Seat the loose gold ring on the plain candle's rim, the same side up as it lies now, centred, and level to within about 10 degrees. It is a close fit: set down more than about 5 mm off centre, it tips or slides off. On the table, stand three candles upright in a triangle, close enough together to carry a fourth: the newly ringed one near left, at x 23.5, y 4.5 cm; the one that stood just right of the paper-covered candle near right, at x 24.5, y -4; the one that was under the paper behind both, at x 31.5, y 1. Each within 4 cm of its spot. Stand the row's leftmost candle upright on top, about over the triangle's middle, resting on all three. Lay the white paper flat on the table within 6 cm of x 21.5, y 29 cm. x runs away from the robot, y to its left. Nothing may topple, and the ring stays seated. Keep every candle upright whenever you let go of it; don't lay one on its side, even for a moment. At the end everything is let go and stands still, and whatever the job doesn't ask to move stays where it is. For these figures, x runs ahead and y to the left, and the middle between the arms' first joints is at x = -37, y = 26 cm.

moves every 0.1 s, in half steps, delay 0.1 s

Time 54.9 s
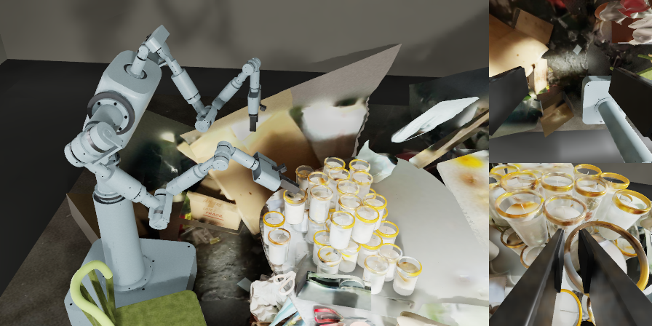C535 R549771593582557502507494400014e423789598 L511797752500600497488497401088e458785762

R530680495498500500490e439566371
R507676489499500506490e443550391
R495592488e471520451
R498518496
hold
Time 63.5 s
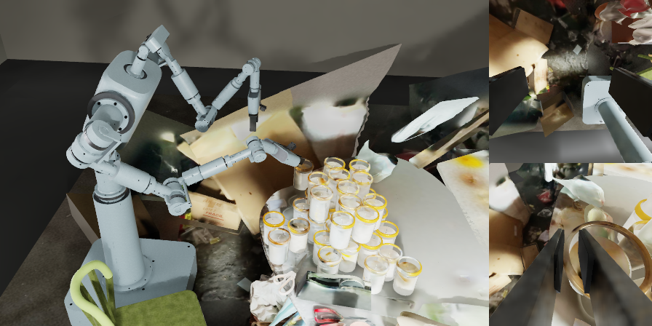C535 R560792672566559547557500418014e433780605 L511797752500600497488497401088e458785762

R446410401500496498490e491522469
R436418404498496498490e491520469
R435430416498494496490e491518471
R443448433498496496490e492514477
R464470457498498498490e495508486
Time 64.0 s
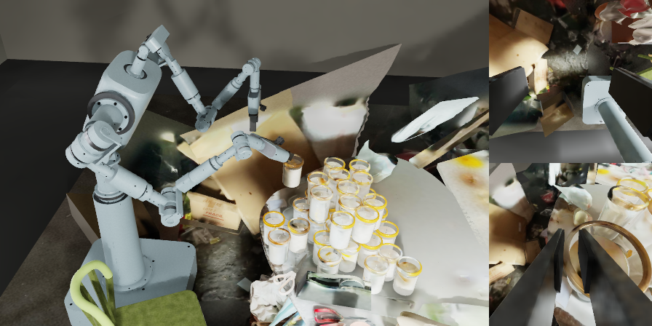C535 R545772649565558549561498421014e431785598 L511797752500600497488497401088e458785762

R486488483e497504494
R498498498
hold
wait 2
R501506468e498508482
R500518383500506502490e494522438
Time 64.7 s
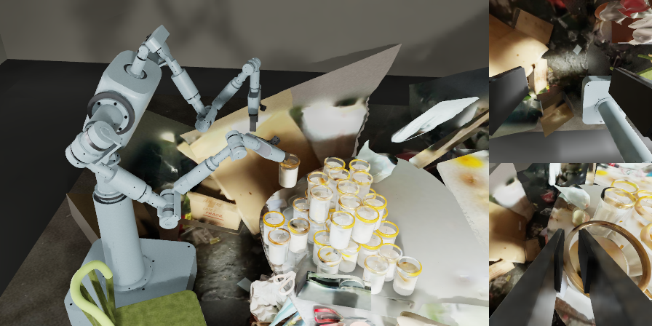C535 R541769645565558549562498422014e430787594 L511797752500600497488497401088e458785762

R492526296500510500490e487534391
R478520257498510496490e477536368
R463508277494510497490e473526374
R469498352494506497490e481514413
R488498441e490504465
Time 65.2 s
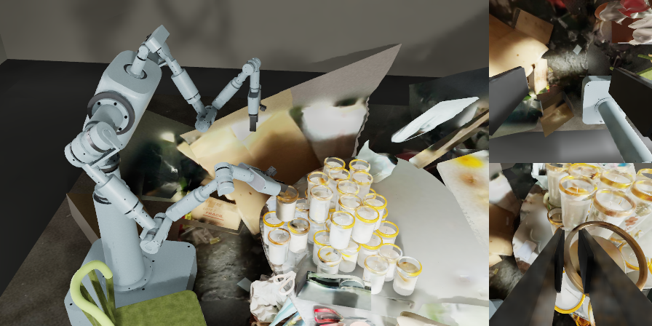C535 R536772595569558543556495417014e426793570 L511797752500600497488497401088e458785762

R497500488
hold
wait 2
R498512498
R498522496
R498526496
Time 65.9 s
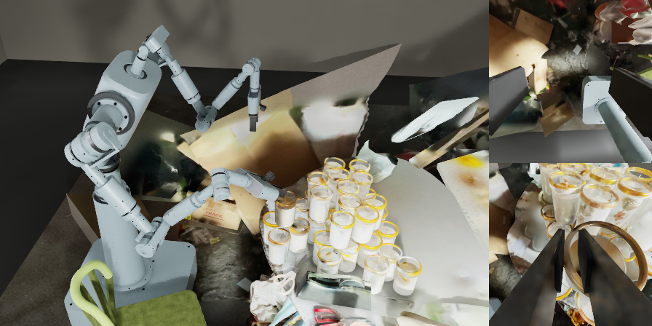C535 R535774591569558543556494417014e424794566 L511797752500600497488497401088e458785762

R498516498
R498512500
R500514500
R500512500
R500510500
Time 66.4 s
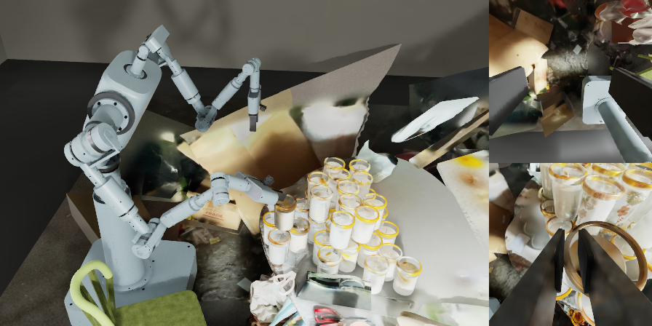C535 R535777591570558543556493418014e421796567 L511797752500600497488497401088e458785762

R500506500500500500516
R498502500500500500516
R498502500500502502511
hold
hold
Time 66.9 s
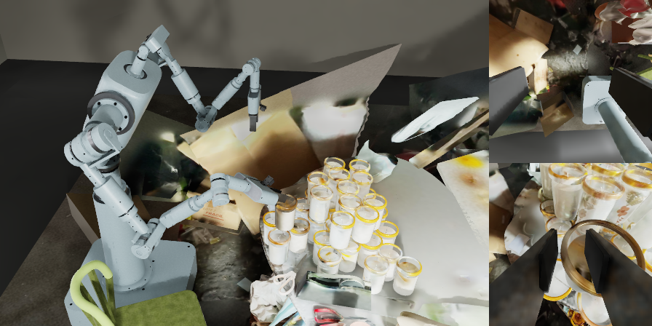C535 R535778591570557543556493417029e421796567 L511797752500600497488497401088e458785762

hold
R498490498502500500540
R496478496500500500540
R495472494500500500540
R495470494500500500521
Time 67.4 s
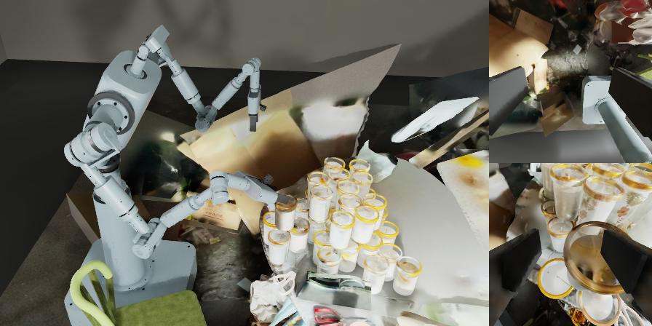C535 R534775591569558543556494418074e422795566 L511797752500600497488497401088e458785762

R495472494500500500506
R496472496
R498484496
R500496498
Re499500510
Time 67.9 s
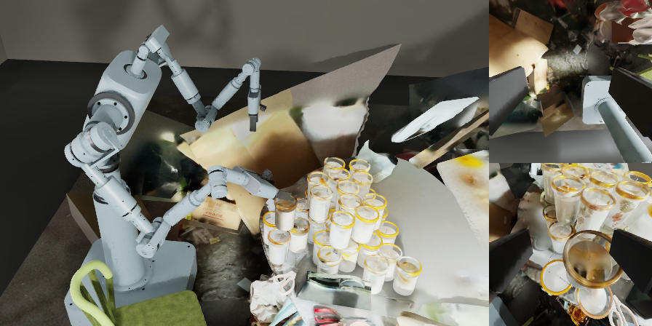C535 R533770590569558543556494418087e425793566 L511797752500600497488497401088e458785762

Re499500510
hold
hold
hold
R471482487e492504477
R410452469e479506434
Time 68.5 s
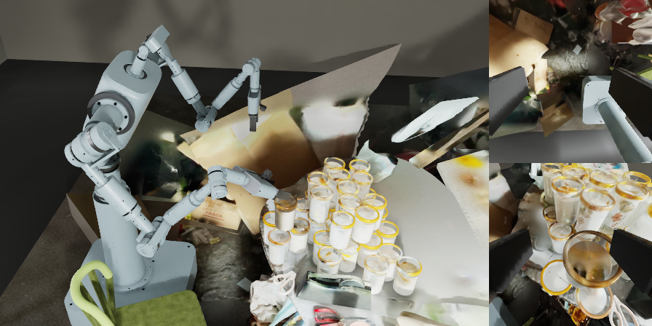C535 R530768589569558543557494418087e425793564 L511797752500600497488497401088e458785762

R398452468e474506424
R448480483e484504461
R489498495
hold
hold
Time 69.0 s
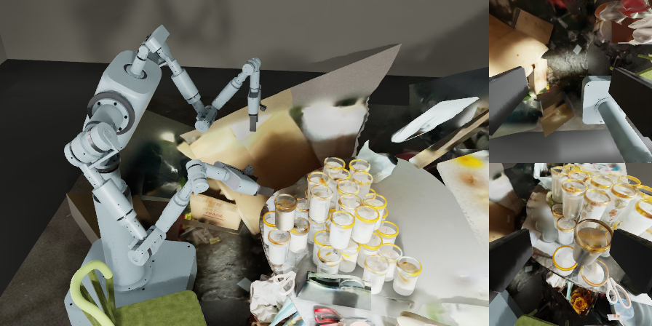C535 R517762585569558543556493418087e422794555 L511797752500600497488497401088e458785762

hold
hold
hold
hold
hold
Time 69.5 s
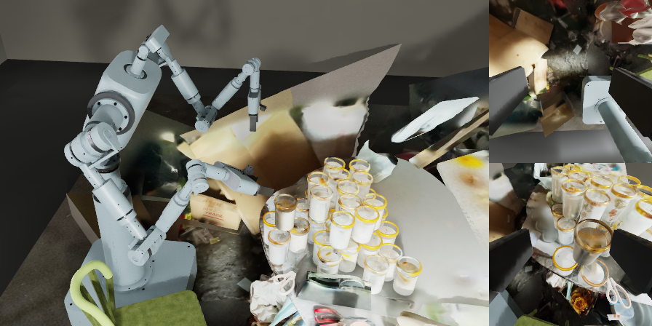C535 R517762585569558543556493418087e422794555 L511797752500600497488497401088e458785762

hold
hold
hold
hold
hold
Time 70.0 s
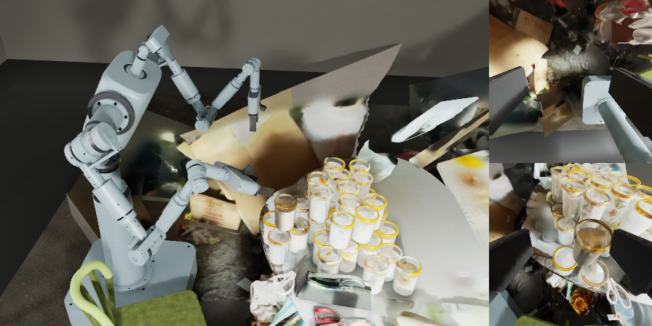C535 R517762585569558543556493418087e422794555 L511797752500600497488497401088e458785762

done
